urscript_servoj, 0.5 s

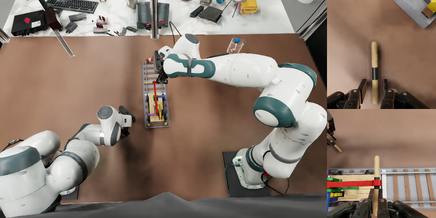R joints 58 18 -13 -113 37 142 -75, 435 -10 205, -2 42 -91, 100 5 0, 9. L joints 33 -37 -110 -156 -79 149 38, 199 212 16, 7 -5 -100, -69 -73 -1, 32. Camera -154 -9 1117, 41 -2 -91, -3 -100 2
servoj([1.0112, 0.3094, -0.2353, -1.9660, 0.6462, 2.4719, -1.3127]) # right
rq_move(228) # right
servoj([0.5766, -0.6439, -1.9280, -2.7179, -1.3838, 2.6059, 0.6640]) # left
rq_move(161) # left

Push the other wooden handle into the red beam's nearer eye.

rq_move(255) # right
servoj([0.5915, -0.6470, -1.9435, -2.7128, -1.3991, 2.6074, 0.6759]) # left
rq_move(254) # left
